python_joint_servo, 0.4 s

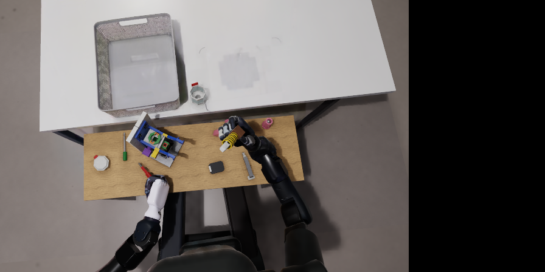R joints -23 -17 16 6 84 5 43, 375 -137 296, -19 -4 98, 87 47 19, 28, tips -55 89 160, -59 137 172, -48 91 112, -66 101 104, -85 106 97. L joints 1 29 -49 -20 140 5 -26, 331 161 -37, 75 44 -48, 53 -85 5, 15, tips -5 98 162, -6 142 168, 13 109 112, 26 107 111, 47 108 113. Camera 208 -24 1061, 22 -3 -97, -16 -99 -1
right.servo_j([-0.403, -0.302, 0.285, 0.098, 1.468, 0.079, 0.749])
right.gripper.move(0.028)
right.move_thumb(-0.055, 0.089, 0.160)
right.move_index(-0.059, 0.137, 0.172)
right.move_middle(-0.048, 0.091, 0.112)
right.move_ring(-0.066, 0.101, 0.104)
right.move_little(-0.085, 0.106, 0.097)
left.servo_j([0.013, 0.513, -0.858, -0.342, 2.444, 0.094, -0.461])
left.gripper.move(0.015)
left.move_thumb(-0.005, 0.098, 0.162)
left.move_index(-0.006, 0.142, 0.168)
left.move_middle(0.013, 0.109, 0.112)
left.move_ring(0.026, 0.107, 0.111)
left.move_little(0.047, 0.108, 0.113)

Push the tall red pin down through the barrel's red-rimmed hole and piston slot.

right.servo_j([-0.402, -0.301, 0.287, 0.092, 1.464, 0.078, 0.748])
right.gripper.move(0.000)
right.move_thumb(-0.055, 0.088, 0.160)
left.servo_j([-0.131, 0.576, -0.699, -0.534, 1.966, -0.108, -0.628])
left.gripper.move(0.000)
